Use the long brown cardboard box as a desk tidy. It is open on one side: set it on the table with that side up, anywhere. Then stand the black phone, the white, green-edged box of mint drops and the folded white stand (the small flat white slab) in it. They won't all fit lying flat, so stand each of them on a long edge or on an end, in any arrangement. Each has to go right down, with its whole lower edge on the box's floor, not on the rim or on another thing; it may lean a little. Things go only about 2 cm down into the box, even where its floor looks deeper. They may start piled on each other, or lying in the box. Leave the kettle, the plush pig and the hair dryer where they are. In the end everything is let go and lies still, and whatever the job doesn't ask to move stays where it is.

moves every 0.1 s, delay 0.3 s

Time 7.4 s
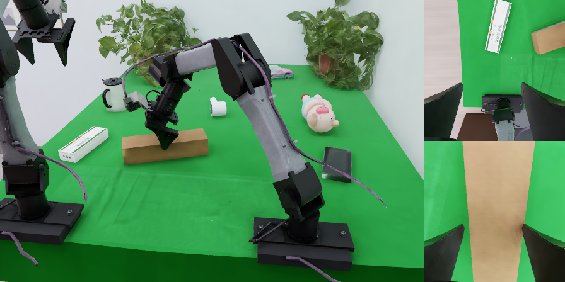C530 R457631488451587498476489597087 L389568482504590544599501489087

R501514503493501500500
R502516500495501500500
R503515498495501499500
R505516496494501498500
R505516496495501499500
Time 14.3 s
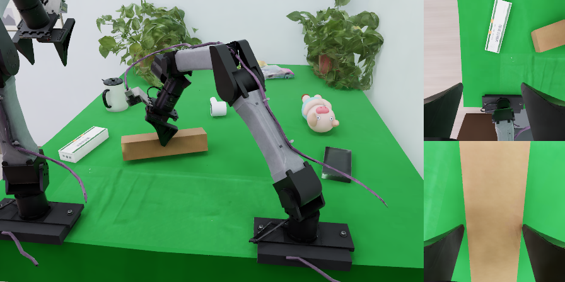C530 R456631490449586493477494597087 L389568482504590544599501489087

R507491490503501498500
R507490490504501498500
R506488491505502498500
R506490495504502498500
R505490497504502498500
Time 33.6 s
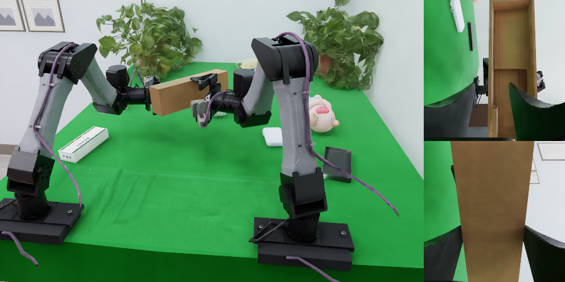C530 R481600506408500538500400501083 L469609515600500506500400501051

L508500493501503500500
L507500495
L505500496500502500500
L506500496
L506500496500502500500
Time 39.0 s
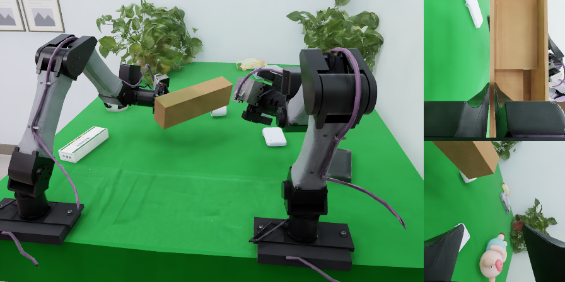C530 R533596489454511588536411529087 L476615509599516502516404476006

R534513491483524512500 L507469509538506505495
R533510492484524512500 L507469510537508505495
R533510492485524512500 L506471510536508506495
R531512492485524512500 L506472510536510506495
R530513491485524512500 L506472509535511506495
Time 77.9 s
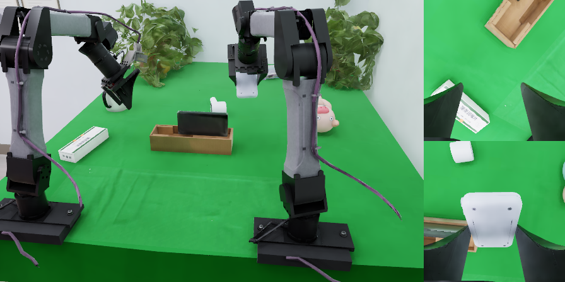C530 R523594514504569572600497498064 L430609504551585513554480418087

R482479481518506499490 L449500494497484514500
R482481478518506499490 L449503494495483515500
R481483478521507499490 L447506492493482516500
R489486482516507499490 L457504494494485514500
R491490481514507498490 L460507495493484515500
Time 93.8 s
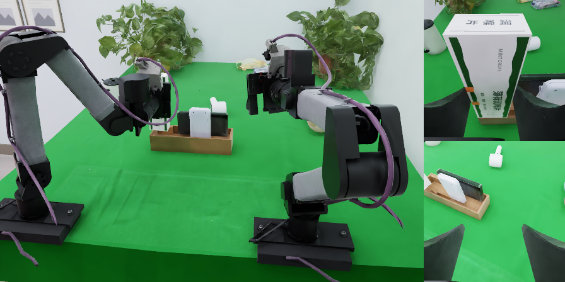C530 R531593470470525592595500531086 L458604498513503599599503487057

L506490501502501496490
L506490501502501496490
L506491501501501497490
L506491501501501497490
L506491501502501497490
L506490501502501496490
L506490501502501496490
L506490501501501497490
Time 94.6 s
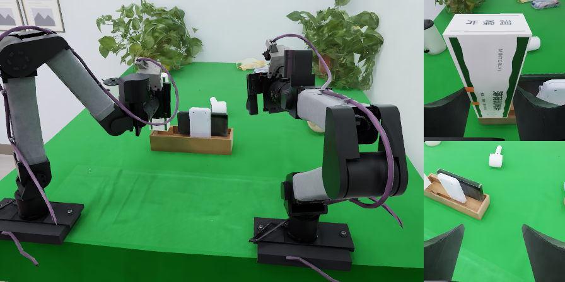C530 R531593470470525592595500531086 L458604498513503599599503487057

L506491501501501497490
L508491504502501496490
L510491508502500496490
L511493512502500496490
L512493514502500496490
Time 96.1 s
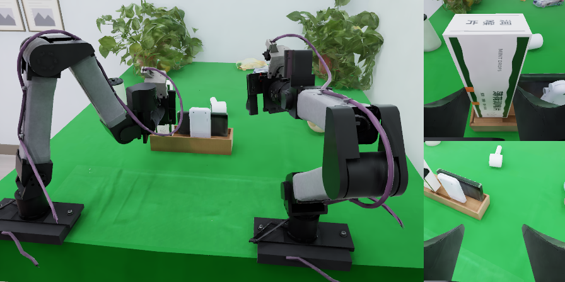C530 R531593470470525592595500531086 L460612503511502599599502489057

L502508498
L501508498
L501506498
L501503498
L501503498
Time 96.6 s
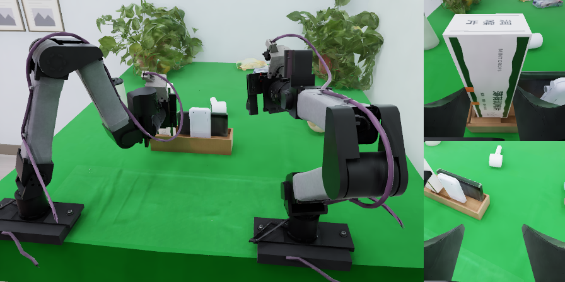C530 R531593470470525592595500531086 L461614503511501599599501489057

L501503498
L501503498
L501503498
L501503498
L501503498
L501503498
L501503498
L501503498
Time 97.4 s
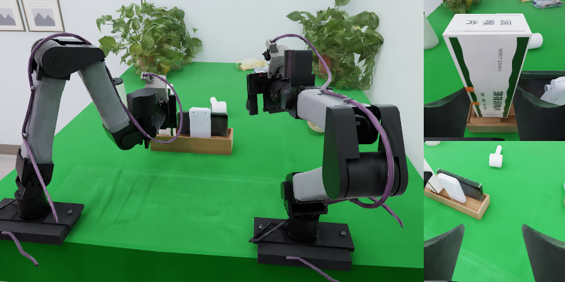C530 R531593470470525592595500531086 L461614503511500599599500489057

L501503498
L501503499
L501503499
L500503500
L500503500
L500503500
L501502499
L501503499
L500503500
L500502500
L500502500
L501502499
L501503499
L500502500
L500502500499500500531
L500502500499501500531
L501502500500501500526
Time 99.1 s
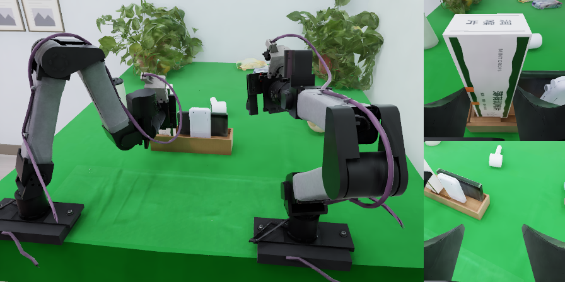C530 R531593470470525592595500531086 L461614503512500599599499488057

L501497501
L501496501
L501494501
L501493501
L500493501
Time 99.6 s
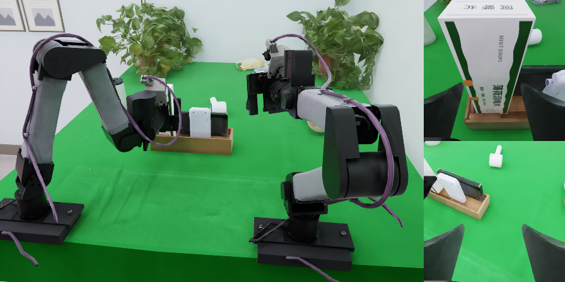C530 R531593470470525592595500531086 L461617503513502599599499487087

L500493501
L500493501
L501493501
L500491496
L499490491
L496486480
L496479470
L494466464503497498500
L491459464503495497500
L490457469503495497500
L488459474503494497500
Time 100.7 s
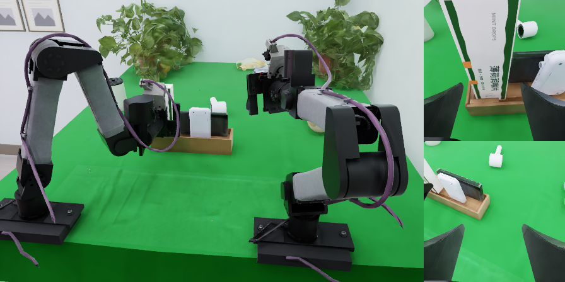C530 R531593470470525592595500531086 L461617495517504599599502483087

L489467482502494497500
L490474487502494498500
L491482494502495498500
L493486497502495498500
L493489498501496498500
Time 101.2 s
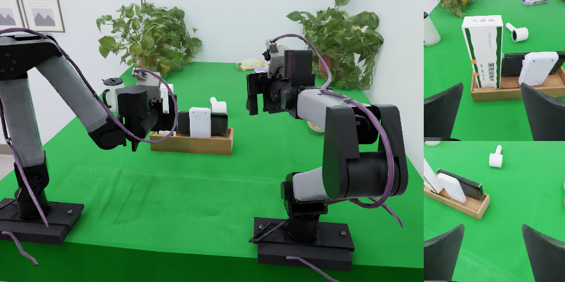C530 R531593470470525592595500531086 L460606483517502599599501483087

L494489498501497499500
L495488499501497498500
L496488499502497498500
L496488499502497497500
L496488499502497497500
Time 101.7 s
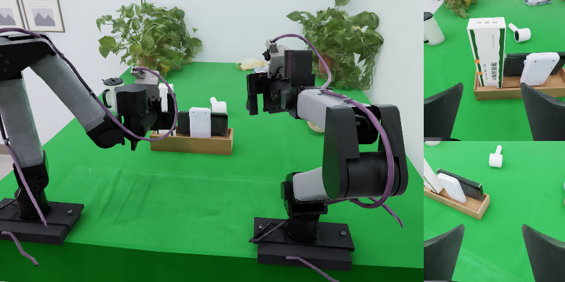C530 R531593470470525592595500531086 L459605482515503599599502485087

L496489499502497498500
L496489499502497498500
L496489499501498498500
L496490499501498499500
L497489499501498498500
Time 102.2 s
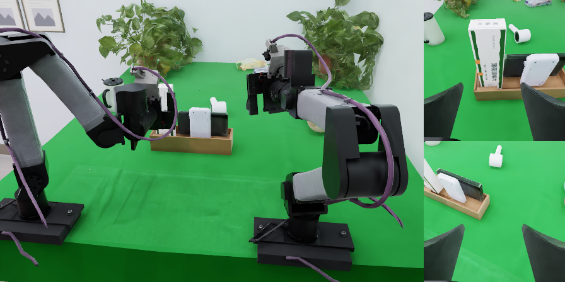C530 R531593470470525592595500531086 L459604482515502599599501485087

L497488499502498497500
L497488499502498497500
L497488499502498497500
L497489499502498498500
L497489499502498498500
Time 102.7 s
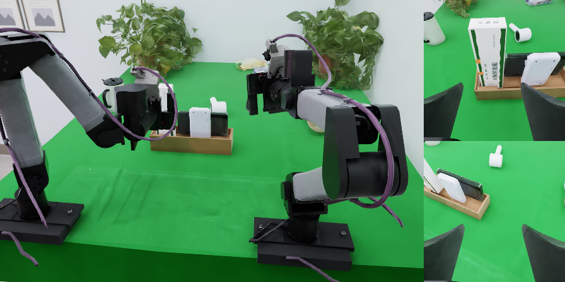C530 R531593470470525592595500531086 L459605482514503599599502486087

L497490499501498498500
L496490499501498498500
L497490499501498498500
L497489499502498498500
L497489499502498498500
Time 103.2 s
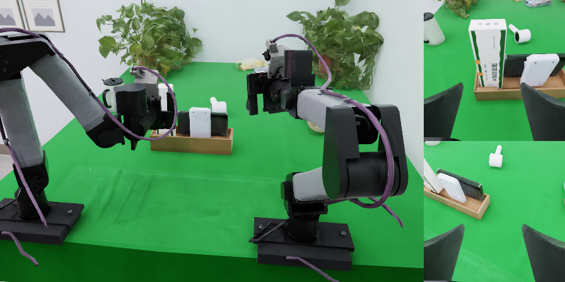C530 R531593470470525592595500531086 L459604482514502599599501486087

L497489499502498498500
L497490499501498498500
L497490499501498499500
L497490499501498498500
L497488499502498498500
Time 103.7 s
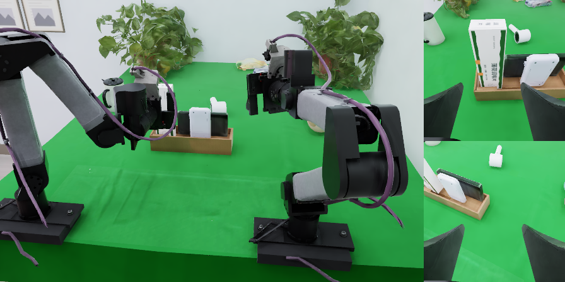C530 R531593470470525592595500531086 L459604482514502599599501486087

L497488499502498498500
L497488499502498498500
L497489499502498498500
L497488499502498498500
L497489499502498498500
L497489499501498498500
L497490499501498498500
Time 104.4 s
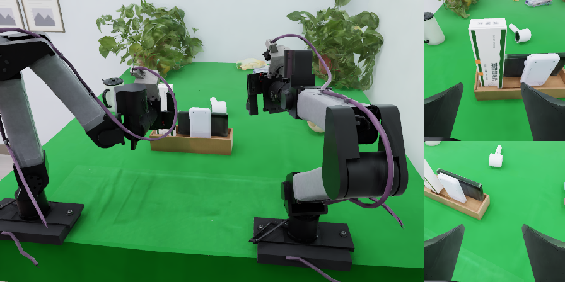C530 R531593470470525592595500531086 L459604482514502599599501486087

L497489499502498498500
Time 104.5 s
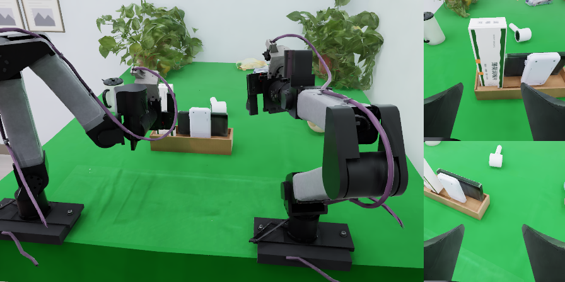C530 R531593470470525592595500531086 L459605482514503599599502486087

done
